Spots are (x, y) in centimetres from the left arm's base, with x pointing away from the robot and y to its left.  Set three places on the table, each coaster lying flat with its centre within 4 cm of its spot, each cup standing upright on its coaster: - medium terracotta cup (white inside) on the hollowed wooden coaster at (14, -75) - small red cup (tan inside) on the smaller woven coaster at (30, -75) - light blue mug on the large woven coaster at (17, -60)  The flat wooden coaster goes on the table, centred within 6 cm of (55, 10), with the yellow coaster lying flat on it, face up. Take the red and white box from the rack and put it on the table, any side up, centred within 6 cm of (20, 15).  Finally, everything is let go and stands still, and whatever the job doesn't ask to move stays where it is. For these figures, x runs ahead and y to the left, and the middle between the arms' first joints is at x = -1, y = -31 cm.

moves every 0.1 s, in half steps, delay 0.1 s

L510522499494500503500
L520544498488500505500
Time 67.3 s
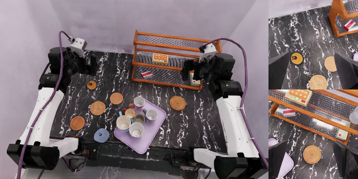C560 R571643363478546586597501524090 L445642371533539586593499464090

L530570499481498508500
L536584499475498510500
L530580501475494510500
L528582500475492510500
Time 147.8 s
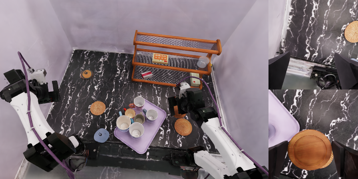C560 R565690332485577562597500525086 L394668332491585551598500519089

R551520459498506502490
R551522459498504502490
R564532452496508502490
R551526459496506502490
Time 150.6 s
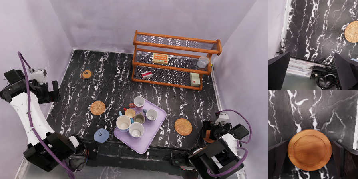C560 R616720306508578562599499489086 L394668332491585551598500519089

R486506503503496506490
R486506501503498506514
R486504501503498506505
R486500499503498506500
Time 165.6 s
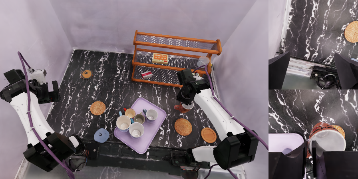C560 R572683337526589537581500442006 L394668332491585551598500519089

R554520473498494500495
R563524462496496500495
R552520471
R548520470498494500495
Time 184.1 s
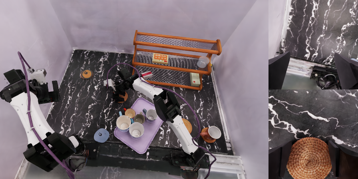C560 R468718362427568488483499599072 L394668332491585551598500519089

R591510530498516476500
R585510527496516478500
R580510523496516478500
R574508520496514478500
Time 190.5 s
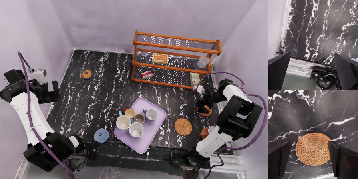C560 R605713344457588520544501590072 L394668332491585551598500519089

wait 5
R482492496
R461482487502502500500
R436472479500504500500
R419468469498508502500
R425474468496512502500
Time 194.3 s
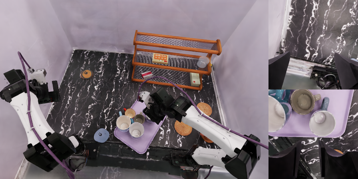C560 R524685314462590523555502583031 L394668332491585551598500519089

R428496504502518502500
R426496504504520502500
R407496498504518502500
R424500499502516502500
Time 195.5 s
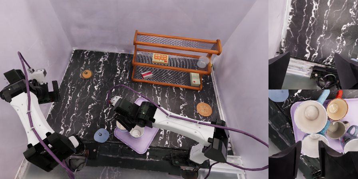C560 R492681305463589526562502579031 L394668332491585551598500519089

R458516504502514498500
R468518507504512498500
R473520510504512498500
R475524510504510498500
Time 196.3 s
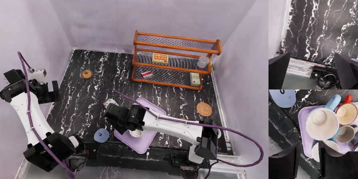C560 R485684302466590527564502577031 L394668332491585551598500519089

R473518514504508502500
R475512516504506504500
R477508518506506503500
R479510518506506503500
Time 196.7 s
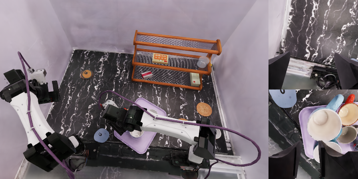C560 R484685302467590527565501576031 L394668332491585551598500519089

R479510518504506504500
R481510516504506504500
R487506511
R493500507
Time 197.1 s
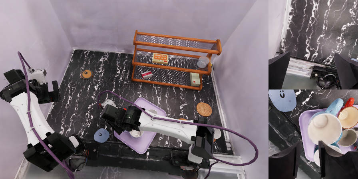C560 R482686303466590529566501575031 L394668332491585551598500519089

R498498504
hold
hold
hold
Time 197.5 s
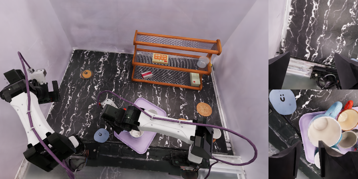C560 R481686304465589530567501574031 L394668332491585551598500519089

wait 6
R496512500
R488522501
R488534501
R490546501
R494568501
R500588498
R500578498
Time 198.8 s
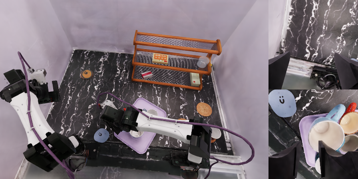C560 R480693304466589530567501574031 L394668332491585551598500519089

R496556500
R490528501
R492516501
R500516498
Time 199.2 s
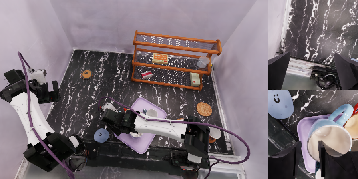C560 R480698304465589530567501574031 L394668332491585551598500519089

R504518496
R506520495
R508518495498500496470
R506516495498500496470
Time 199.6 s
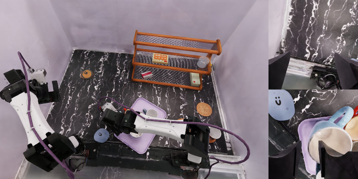C560 R479699305465588530567501574026 L394668332491585551598500519089

R504512498500500496480
R504510498
R504508498
R504508498
R496494498
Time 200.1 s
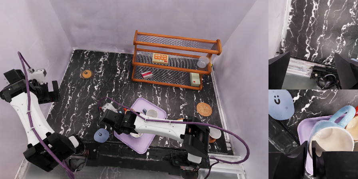C560 R479699304465589530567501574006 L394668332491585551598500519089

R490480497
R480448496
R469418495
R473420494
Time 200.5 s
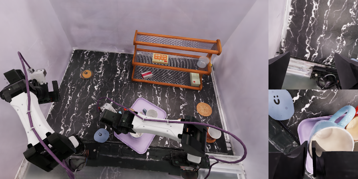C560 R478699304468590530567499574006 L394668332491585551598500519089

R480422498503498508496
R492440501503498510496
R498450502503500508496
R492448503503500510496
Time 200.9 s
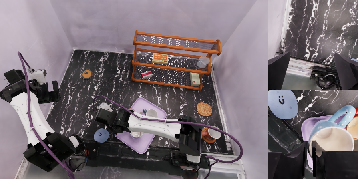C560 R477696303471591528567498574006 L394668332491585551598500519089

R488448505503500512496
R486448505505498514496
R486454505505498514496
R492464505503498510496
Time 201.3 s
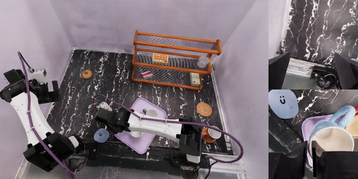C560 R476693303470591529567499574006 L394668332491585551598500519089

R494470503503500510496
R494480503503500506496
R498492502
hold
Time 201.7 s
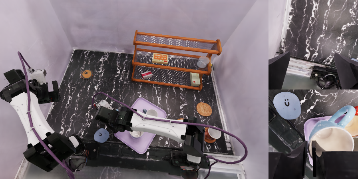C560 R475689303466589530567501574006 L394668332491585551598500519089

R498506502
R498506502
R500506502
R500506502
R498506502
R498506502
R500506502
R498506502
R500484502
R500460502502500502496
R504424502
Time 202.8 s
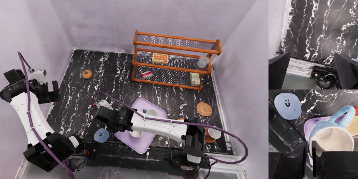C560 R475686304465589530567501574006 L394668332491585551598500519089

R512402501504500502496
R530382499504502500496
R548376500504504498496
R587394503501514492496
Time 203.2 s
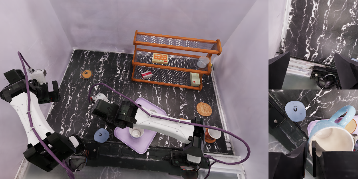C560 R473671304460586532567504574006 L394668332491585551598500519089

R619412506499524488496
R637454506497528486496
R642476512495532486496
R634494515497532490496
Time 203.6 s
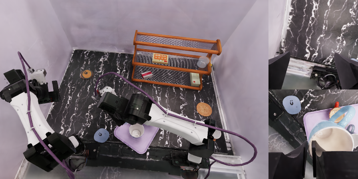C560 R485658304463586534571503570006 L394668332491585551598500519089

R595510508497524490496
R587524507495522490496
R583528509495524492496
R597532512495526492496
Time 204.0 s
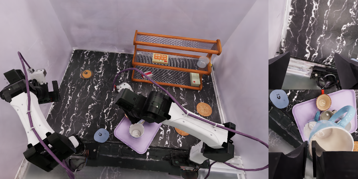C560 R499657305469587537578502562006 L394668332491585551598500519089

R577520511498522496496
R575518510500522498496
R577526509498522498496
R593540510495526494496
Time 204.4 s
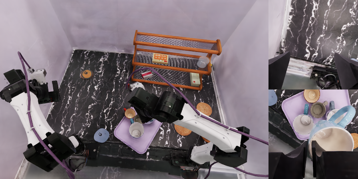C560 R511658307473588539584502554006 L394668332491585551598500519089

R573534512495522494496
R569532508498522498496
R569538508498522498496
R587552507498526496496
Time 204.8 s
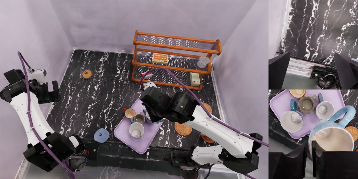C560 R522661308477588541589502546006 L394668332491585551598500519089

R571540508498522496496
R565538506498522498496
R563544509498522498496
R579558511496526496496
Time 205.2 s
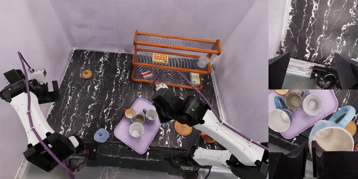C560 R534665309482588544594502535006 L394668332491585551598500519089

R567548506496520496496
R563548505496518498496
R559552505498514498496
R571566506496518496496
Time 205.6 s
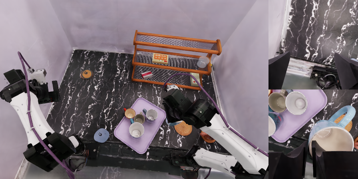C560 R545670311487588546597502523006 L394668332491585551598500519089

R556554503496514496496
R552552503496512496496
R553556505496510498496
R567570506494516499496
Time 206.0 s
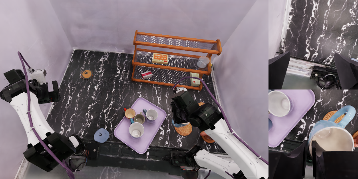C560 R554675311493588547599501513006 L394668332491585551598500519089

R554558503494512499496
R544564502494506499496
R537570505496504500496
R545588506496506500496
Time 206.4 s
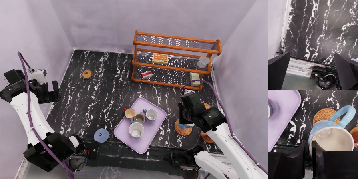C560 R563682312498588547600501503006 L394668332491585551598500519089

R538586503496504500496
R518576504
R499558506498494502496
R491548509500492502496
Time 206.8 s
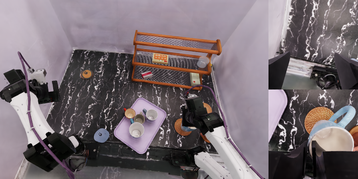C560 R570693312501589546600500498006 L394668332491585551598500519089

R493542507498494502496
R494542503
R496540496494496501496
R498538496494496501496
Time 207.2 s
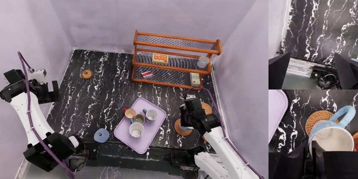C560 R569696313500588547600501499006 L394668332491585551598500519089

R497534494494496501496
R497532494494496501496
R497528492494496501496
R497526492494498501496
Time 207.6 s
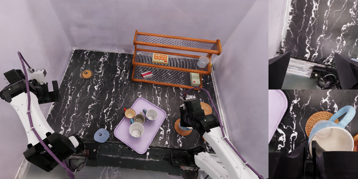C560 R569698314500588548600501499006 L394668332491585551598500519089

R499524492492498501522
R499524492492498501522
R499522492492498501519
R499522486490498501500
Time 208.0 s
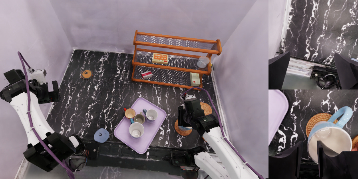C560 R569698315499587549600501500026 L394668332491585551598500519089

R498516482490498501500
R499502486492498501500
R499472490
R501448490
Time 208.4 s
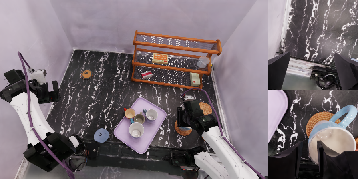C560 R568700314498588547600502501026 L394668332491585551598500519089

R501422492
R502408496
R503436490
R507468483492502499500
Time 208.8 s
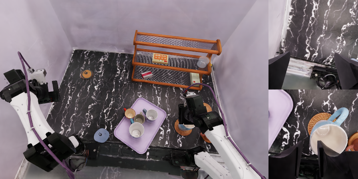C560 R568688315497587549600502501026 L394668332491585551598500519089

R506490479492502497500
R507494483492502499500
R505492488
R505490492
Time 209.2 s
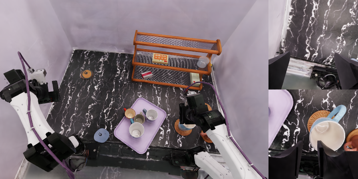C560 R568688314498589546600501501026 L394668332491585551598500519089

R501490494
R500490498
R500494500
hold
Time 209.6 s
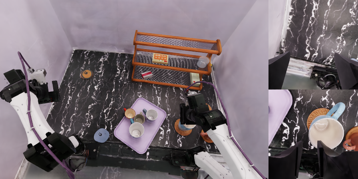C560 R569687313498589545600501501026 L394668332491585551598500519089

hold
hold
hold
R476494504498494500500
R455490508496490498500
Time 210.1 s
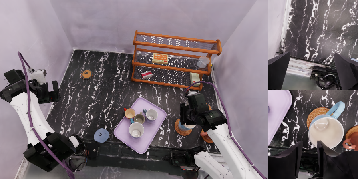C560 R569687313499590545600501501026 L394668332491585551598500519089

R429486512492484499500
R413484512492480497500
R424488509492486497500
R424488509492486497500
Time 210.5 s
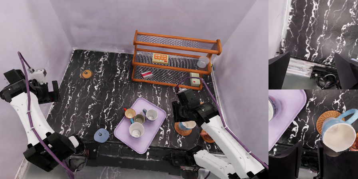C560 R558685315494591540599502512026 L394668332491585551598500519089

R424490509490486495500
R416490507490482495500
R440496503492488495500
R440498501492488495500
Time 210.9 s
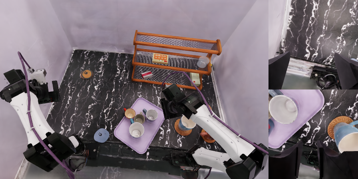C560 R543683318490594534597501523026 L394668332491585551598500519089

R436498502490486495500
R416496503488480495500
R434500500490484495500
R435504496490484495500
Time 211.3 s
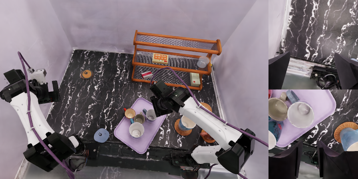C560 R532682320490595529595501531026 L394668332491585551598500519089

R433504494490484495500
R415504497490482495500
R433508494492486495500
R435512492489484493500
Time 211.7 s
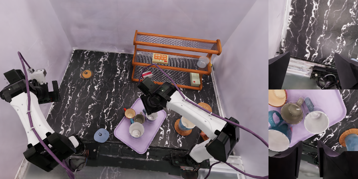C560 R522682322489596525592501538026 L394668332491585551598500519089

R435512492489484493500
R417512497487480493500
R435514492489482493500
R441520487487482491500
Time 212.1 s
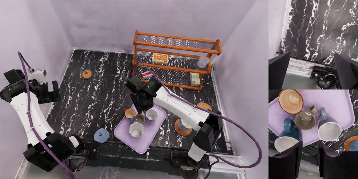C560 R511683324489597521590501544026 L394668332491585551598500519089

R441522487487478491500
R425522492487474491500
R441526487489476491500
R458538482489478489500
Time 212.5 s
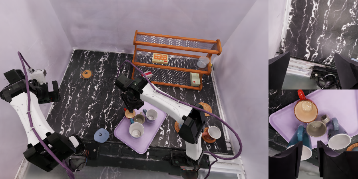C560 R499686326489598516586501550026 L394668332491585551598500519089

R476540480491482491500
R475538486493484493500
R471538488494484495500
R473530488496486496500
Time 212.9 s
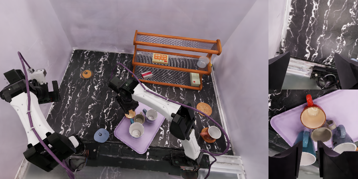C560 R495692325492599511583500555026 L394668332491585551598500519089

R479526488498488498500
R487522485500490498500
R489522487500492500500
R491528487500492498500
